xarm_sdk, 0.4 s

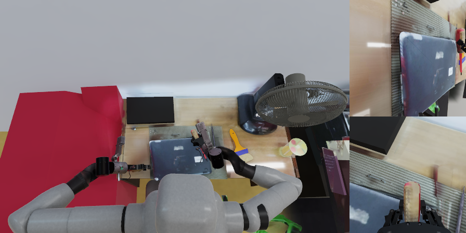R 395 -112 72, 64 25 -73, 37 -93 1, 31. L 224 174 76, 9 -69 -72, 7 -72 70, 31. Camera 50 43 1223, 38 -3 -92, -2 -100 2
right.set_servo_cartesian([394.8, -111.8, 72.3, 179.6, -43.3, 21.9])
right.set_gripper_position(373)
left.set_servo_cartesian([223.5, 173.5, 76.3, 136.0, -0.7, 6.6])
left.set_gripper_position(369)

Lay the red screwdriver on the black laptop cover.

right.set_servo_cartesian([356.0, -87.3, 66.6, 179.8, -42.9, 22.7])
right.set_gripper_position(241)
left.set_servo_cartesian([223.6, 173.3, 76.5, 136.0, -0.7, 6.7])
left.set_gripper_position(362)
